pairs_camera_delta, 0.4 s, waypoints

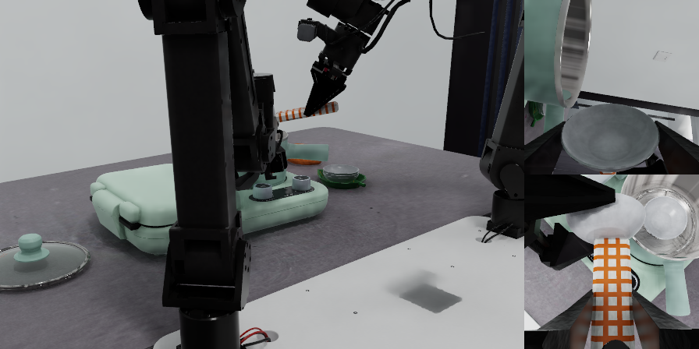R 81 -110 951, -47 83 30, 12 -28 95, 33. L 7 -94 953, 11 -25 96, -17 -96 -23, 77. Camera 361, 0 -96 -27

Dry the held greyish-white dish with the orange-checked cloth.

R: position x=+3 y=-1 z=-10 rotation rx=+0.0 ry=-0.3 rz=+0.8 grip=-12 | L: position x=+2 y=-1 z=+0 rotation rx=+0.1 ry=+0.3 rz=+0.1 grip=-12
